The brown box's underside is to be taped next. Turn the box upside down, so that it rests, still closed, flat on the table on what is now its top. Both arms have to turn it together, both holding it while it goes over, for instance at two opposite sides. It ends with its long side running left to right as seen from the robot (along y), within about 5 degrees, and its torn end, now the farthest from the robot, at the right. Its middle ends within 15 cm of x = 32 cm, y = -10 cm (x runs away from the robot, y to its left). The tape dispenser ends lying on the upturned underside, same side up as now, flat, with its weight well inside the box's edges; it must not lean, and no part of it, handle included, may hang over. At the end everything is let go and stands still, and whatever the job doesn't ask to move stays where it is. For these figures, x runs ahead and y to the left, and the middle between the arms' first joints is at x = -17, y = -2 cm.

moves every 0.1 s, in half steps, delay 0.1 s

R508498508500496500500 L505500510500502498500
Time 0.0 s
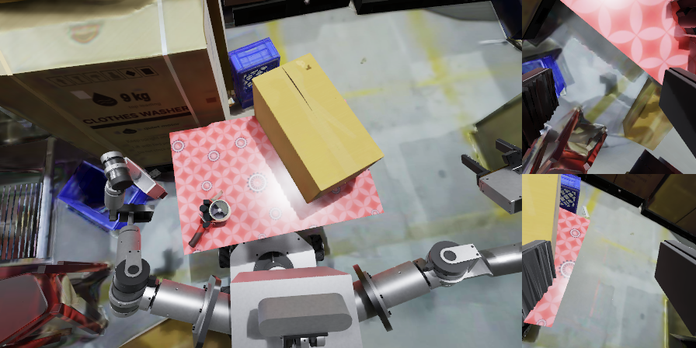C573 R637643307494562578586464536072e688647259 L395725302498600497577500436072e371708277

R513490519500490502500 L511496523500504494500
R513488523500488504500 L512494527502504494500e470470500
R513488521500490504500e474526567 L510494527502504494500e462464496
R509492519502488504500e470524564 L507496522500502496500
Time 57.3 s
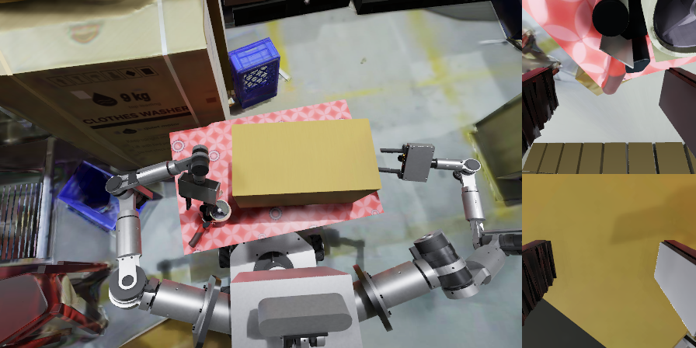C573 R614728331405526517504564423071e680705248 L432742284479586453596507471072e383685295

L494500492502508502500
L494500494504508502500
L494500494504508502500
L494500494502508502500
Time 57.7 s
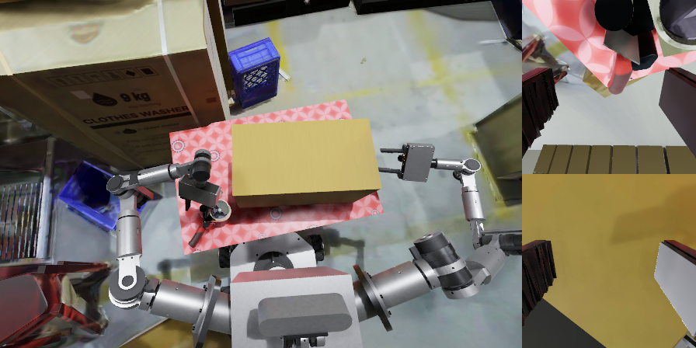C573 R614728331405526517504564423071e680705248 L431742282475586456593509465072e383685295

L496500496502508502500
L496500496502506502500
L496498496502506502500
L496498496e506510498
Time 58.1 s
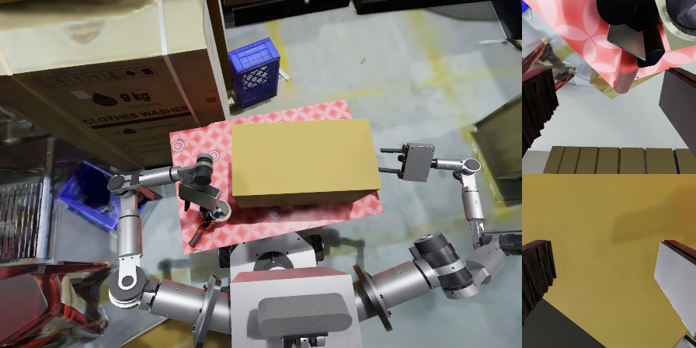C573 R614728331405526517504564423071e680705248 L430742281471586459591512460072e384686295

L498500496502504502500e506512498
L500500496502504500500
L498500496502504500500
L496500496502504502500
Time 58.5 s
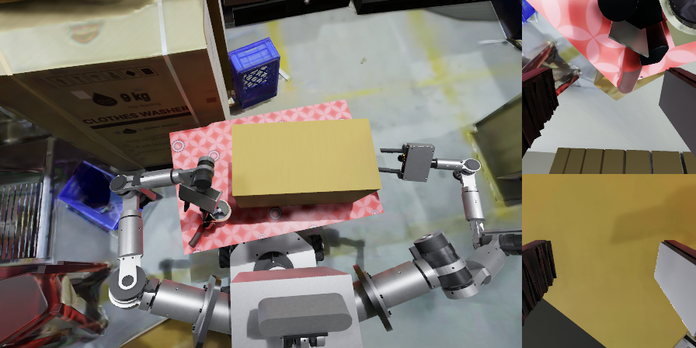C573 R614728331405526517504564423071e680705248 L430742281469587461590513458072e385686295

L496500496502504502500
L498500498502504502500
L496500498502504502500
L496500496500504500500
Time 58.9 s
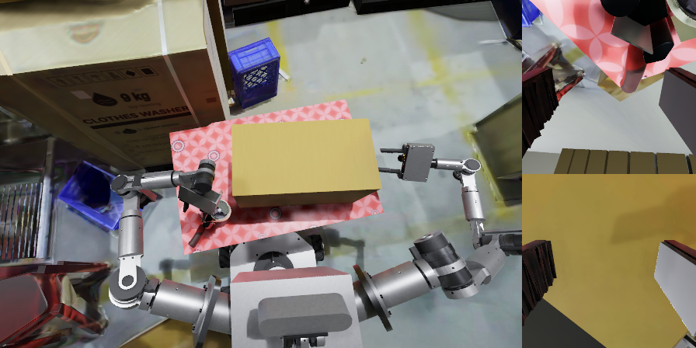C573 R614728331405526517504564423071e680705248 L429742280467587463588515455072e386687295

L498500496500504500500
L498500498502504502500
hold
Le502510498
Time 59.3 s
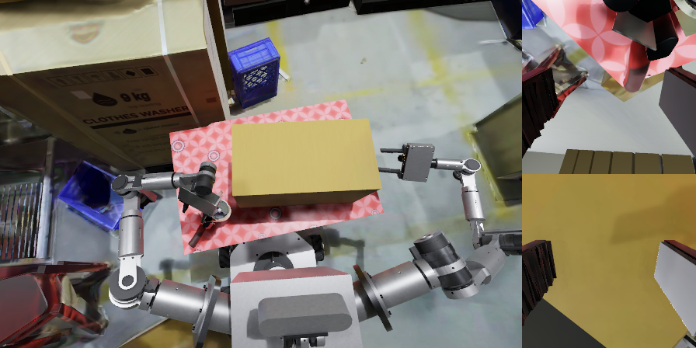C573 R614728331405526517504564423071e680705248 L428742279465587465587516453072e386687296

Le500510496
hold
hold
hold
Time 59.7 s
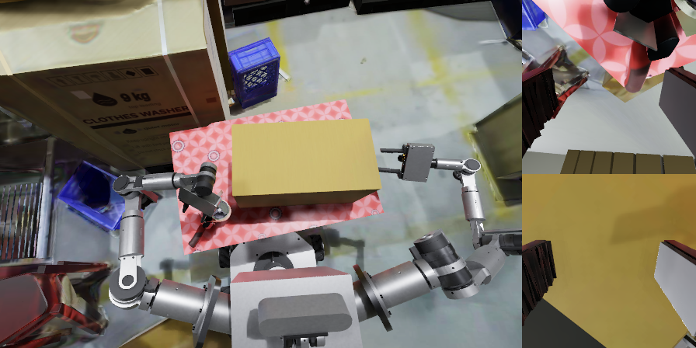C573 R614728331405526517504564423071e680705248 L428742279465587465587516453072e386688295

L503506490500500496500
L505512480500500494500
L505512480500500494500
L505510484500500494500
L505510484500502494500
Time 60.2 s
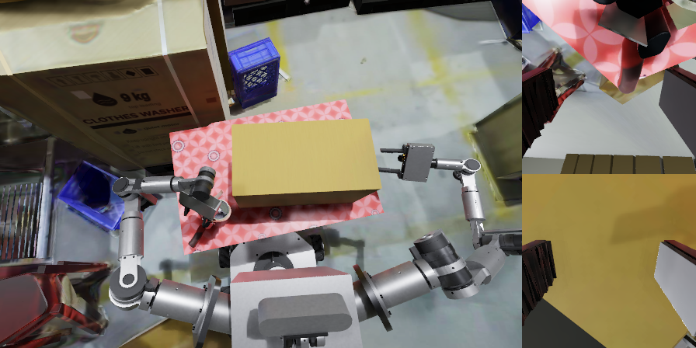C573 R614728331405526517504564423071e680705248 L429744276468588466587513452072e385690294

L503508484500502496500
L503508486500500496500e497522490
L503508488500500496500e497524488
L502504492
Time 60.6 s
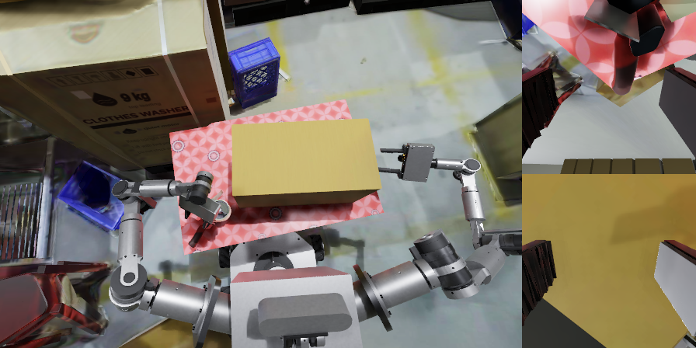C573 R614728331405526517504564423071e680705248 L430746273472590466587510452072e384693292

L502504492500500498500
L502506492502500496500
L502506492
L502504492
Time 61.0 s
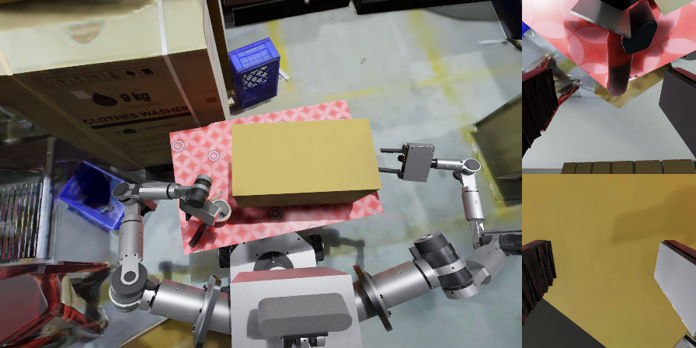C573 R614728331405526517504564423071e680705248 L431747271473590467587509452072e383694291

L502504494500500498500
L502504494e499520490
L500504494500500498500e501522488
L502504494
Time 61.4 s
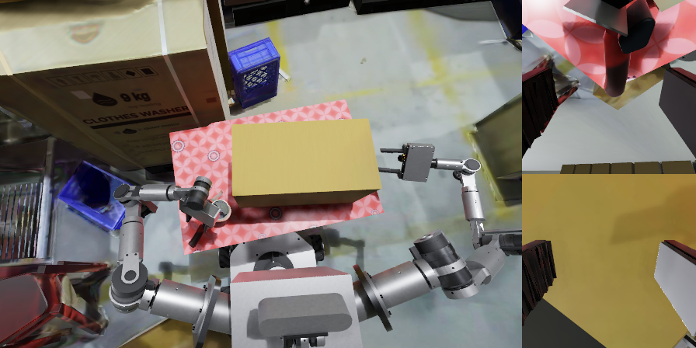C573 R614728331405526517504564423071e680705248 L431747270474591467588508452072e383696290

L500502496
L502502496500500498500
L502502496
L500502496
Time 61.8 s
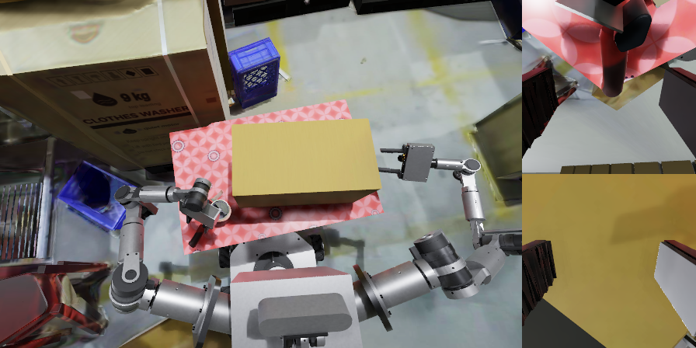C573 R614728331405526517504564423071e680705248 L431748269475591467588507452072e383698289

L500504496500500498500e501518490
L500504496e501520490
L502502494
L502502496500500498500
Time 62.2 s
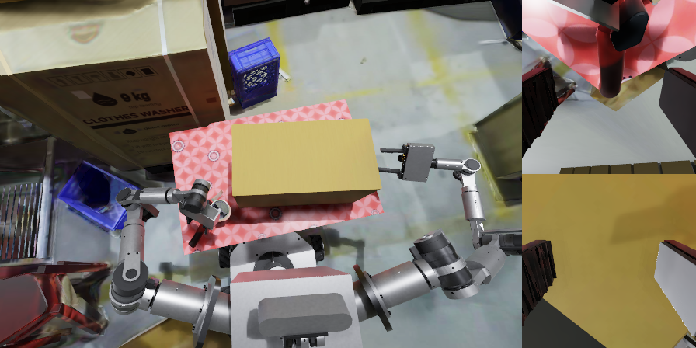C573 R614728331405526517504564423071e680705248 L432749268476591467588506452072e383700288

L502502496
L500502496
hold
Le502514492
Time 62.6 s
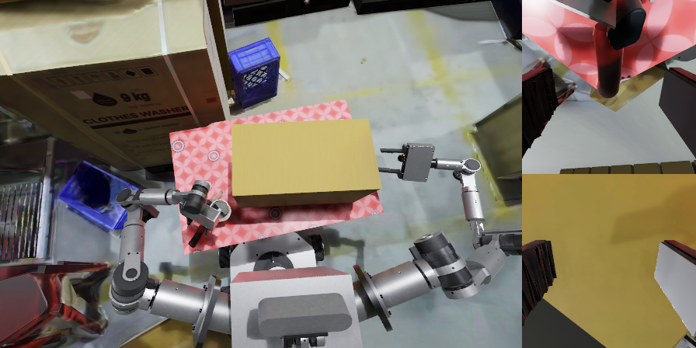C573 R614728331405526517504564423071e680705248 L432749268477592467588505452072e383701288

Le502514492
hold
hold
hold
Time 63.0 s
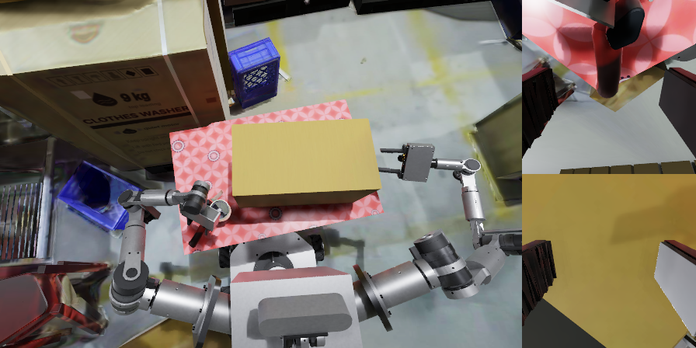C573 R614728331405526517504564423071e680705248 L432749267477592467588505452072e383703287

L498512496502502498500
L494522492504502496500
L492522492504500498500
L492522492504500498500
L492524492504500496500e541620418
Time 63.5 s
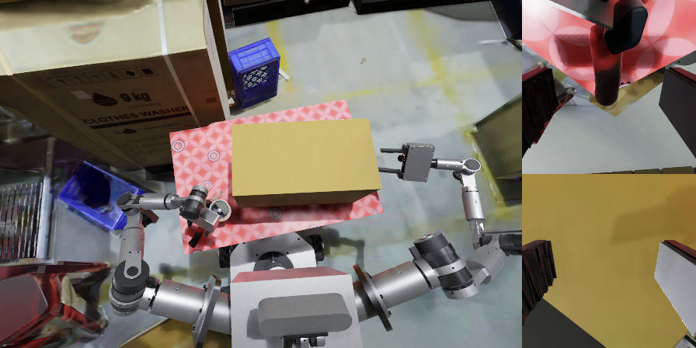C573 R614728331405526517504564423071e680705248 L431753267478593471588506452072e383708282

L501524484
L505522482500498494500e580604401
L497522490504500496500e603602382
L507524478500498494500e597572392
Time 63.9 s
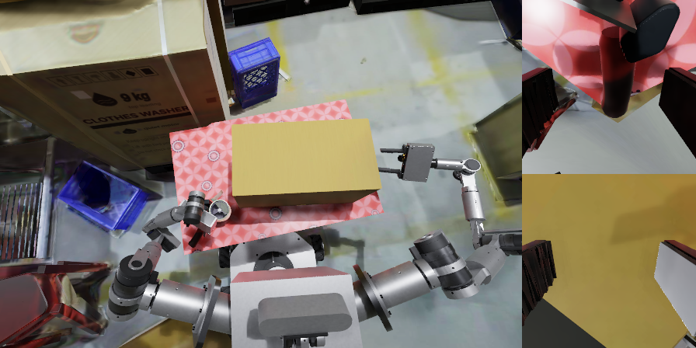C573 R614728331405526517504564423071e680705248 L429758266479594474587506452072e396730263

L509514487e556532439
L502512492502500498500
L498514494
L498514492502500498500
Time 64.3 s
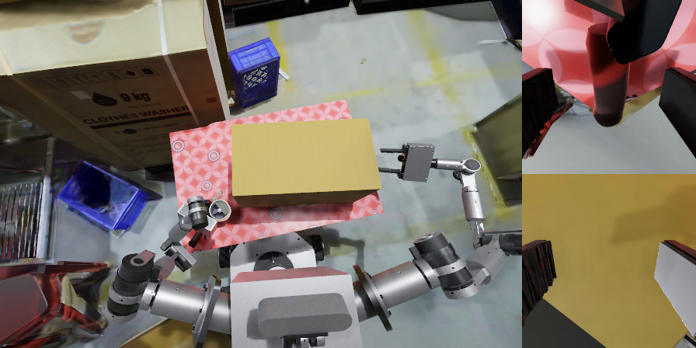C573 R614728331405526517504564423071e680705248 L429761264481595475588505452072e409739248

L496514496e520512461
L498512496502498498500
L498508496
L498506496
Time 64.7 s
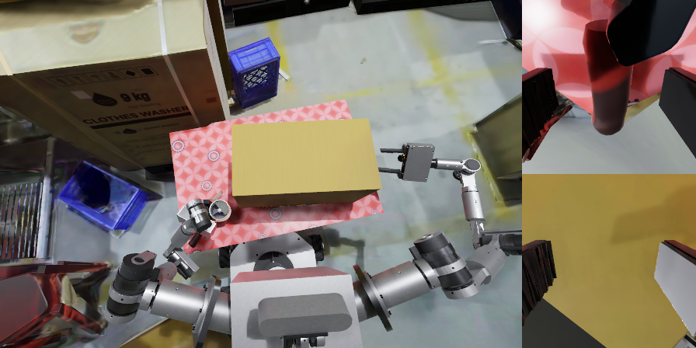C573 R614728331405526517504564423071e680705248 L428764263482596477588505452072e411741242

L498508496
L498508498502502498500
L496506498e515504477
L500506494
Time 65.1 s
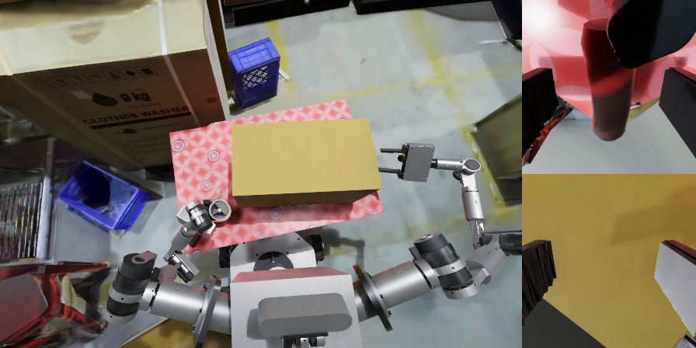C573 R614728331405526517504564423071e680705248 L428765262483596478588505452072e412742238

L500506498
L498506498
L498504498502500500500
L498504498
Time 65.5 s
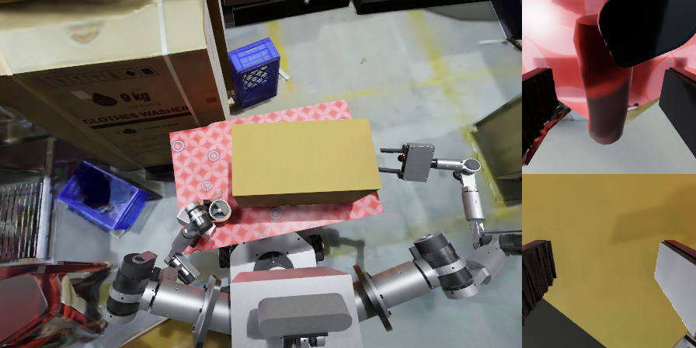C573 R614728331405526517504564423071e680705248 L427766262483596479588505452072e412742236

L500506498
L500504498
L498504498
hold
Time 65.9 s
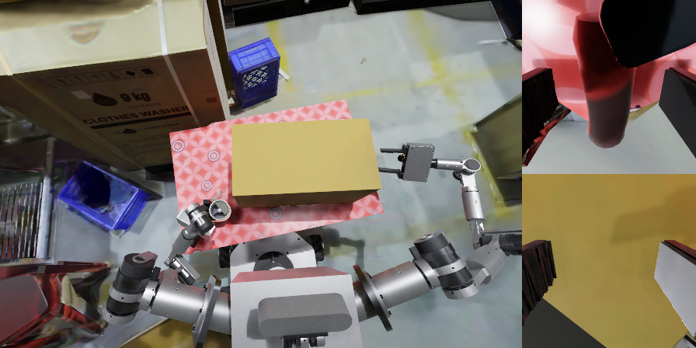C573 R614728331405526517504564423071e680705248 L428767261483596479588505452072e413743235

L500502498e507502490
L500504500e503502490
L500504498
L498504498
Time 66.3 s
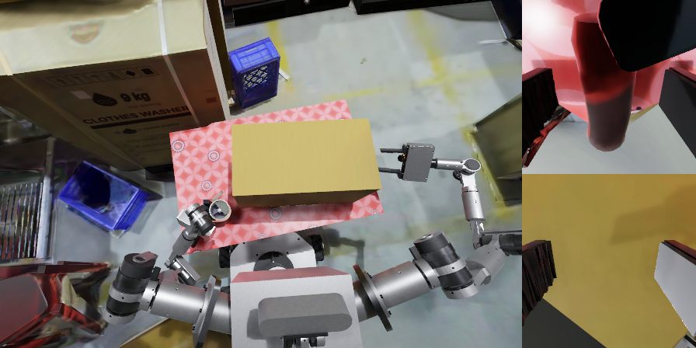C573 R614728331405526517504564423071e680705248 L428768261483596479588505452072e413743233

L498504500
L500502500502500498460
L500502500502500498460
L500502500500500500460e490500505
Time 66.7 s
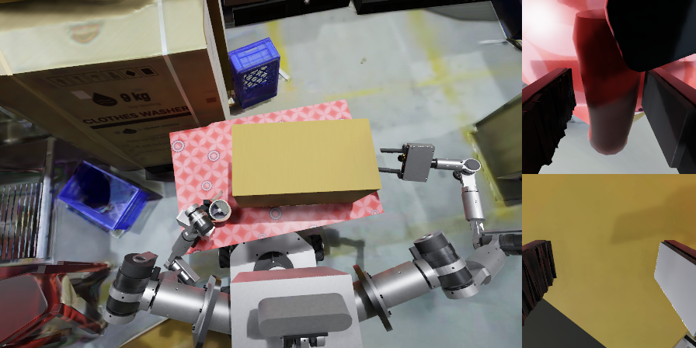C573 R614728331405526517504564423071e680705248 L427769261484597480588505452036e412743233

L500500500498500500465e490498507
L498500500500502500465
L500500500500502500465
hold
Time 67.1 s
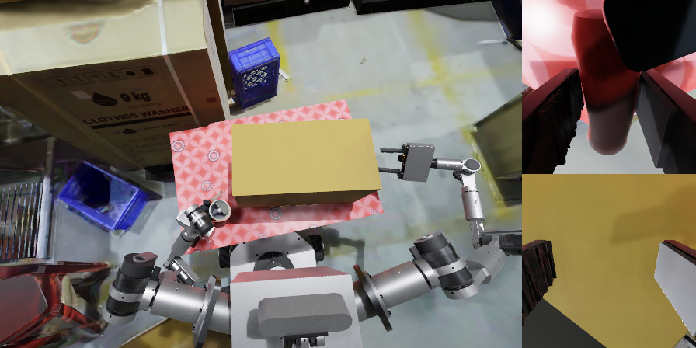C573 R614728331405526517504564423071e680705248 L427769261484597480588505452036e412743233

hold
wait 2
L499492510
L499484518
L499482520
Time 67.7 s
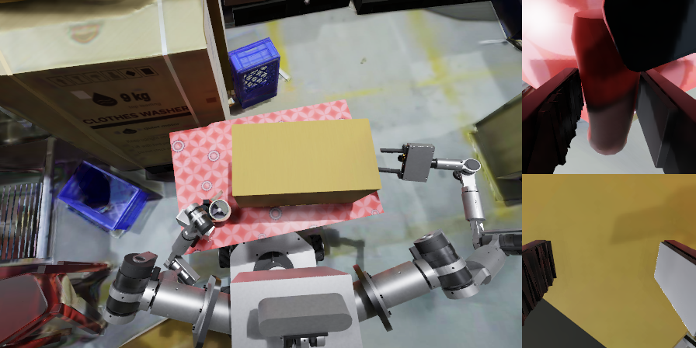C573 R614728331405526517504564423071e680705248 L427768262483596479588505452036e412743234

L499484524e490494539
L500486526e481492543
L496486526
L496486528
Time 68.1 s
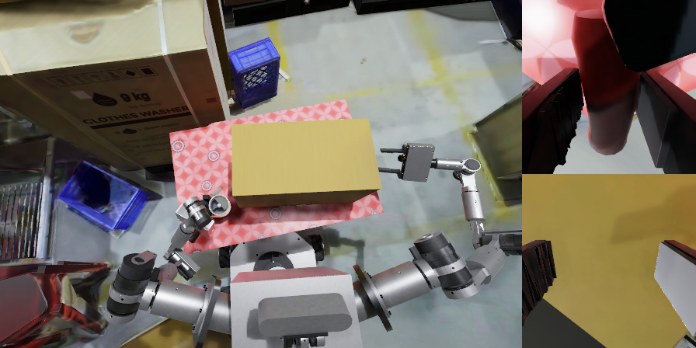C573 R614728331405526517504564423071e680705248 L427765266484596478588504452036e412741241

L498486526
L499490516
L499492516e476490529
L499488522e472486538
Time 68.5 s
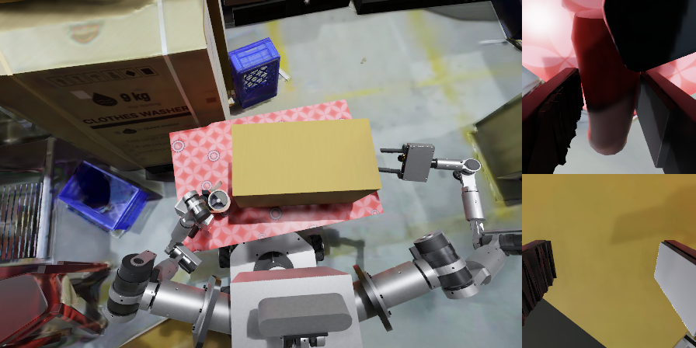C573 R614728331405526517504564423071e680705248 L427762271484596479588504452036e412740247

L494486526
L496486526
L498486526
L498486526e476482537
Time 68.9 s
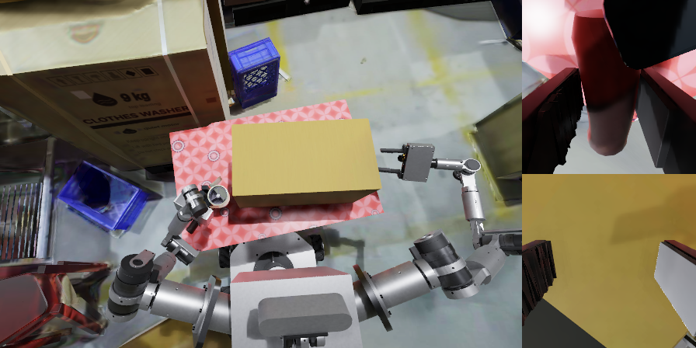C573 R614728331405526517504564423071e680705248 L426760276484596479588504452036e409738254

L498486526e470480540
L495490518
L497490520
L499486522
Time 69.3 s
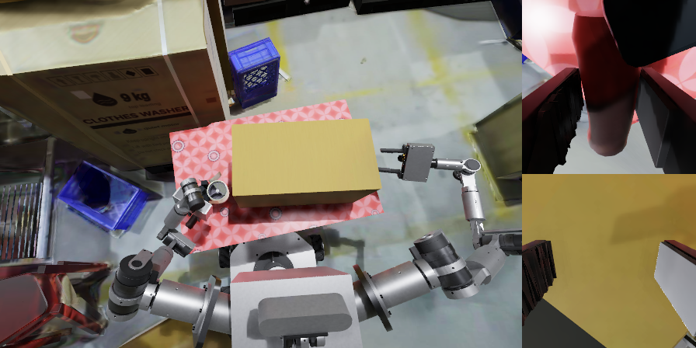C573 R614728331405526517504564423071e680705248 L426757280483596479587504452036e405734260

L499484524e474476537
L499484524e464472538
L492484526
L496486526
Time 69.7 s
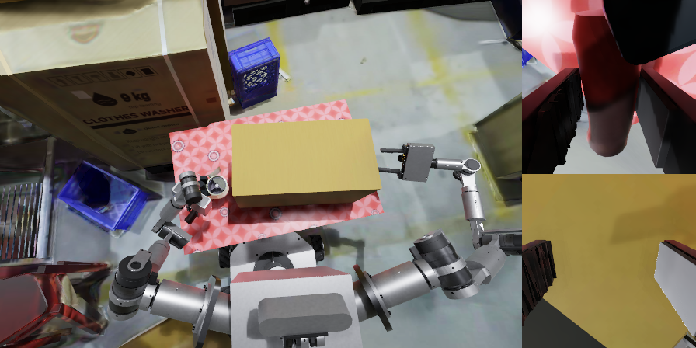C573 R614728331405526517504564423071e680705248 L425754285484596479588504452027e401730267

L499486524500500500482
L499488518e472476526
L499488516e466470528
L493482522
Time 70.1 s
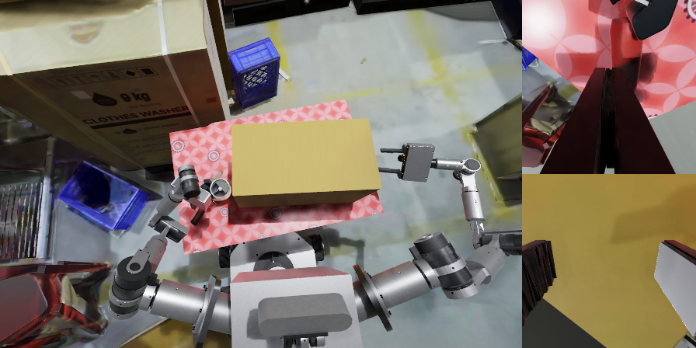C573 R614728331405526517504564423071e680705248 L425751289484596479587504452000e399726272

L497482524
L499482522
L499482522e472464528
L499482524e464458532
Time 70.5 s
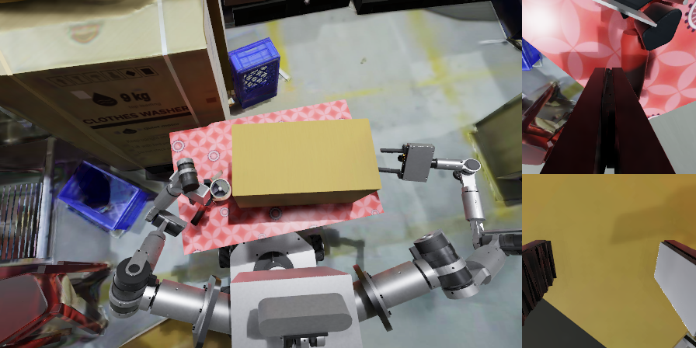C573 R614728331405526517504564423071e680705248 L425748294484596479587504452000e397722277

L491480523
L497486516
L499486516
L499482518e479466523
